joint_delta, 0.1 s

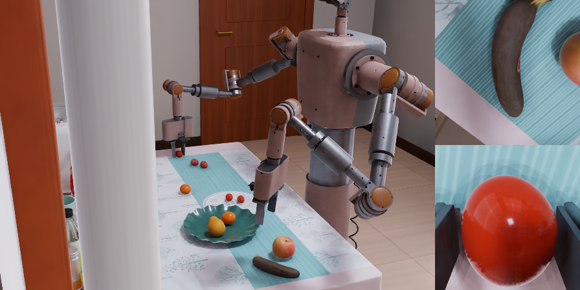R joints 137 -45 -124 -76 56 103 -93, 459 -517 16, 0 0 -100, 96 26 0, 38. L joints -121 -57 118 -120 -52 119 -2, 442 422 178, 7 -7 -99, -72 -70 0, 78. Camera 989 1665 878, -29 -89 -35, -95 31 0

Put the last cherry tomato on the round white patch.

R499500500501500499500494 L500500500500500500500499
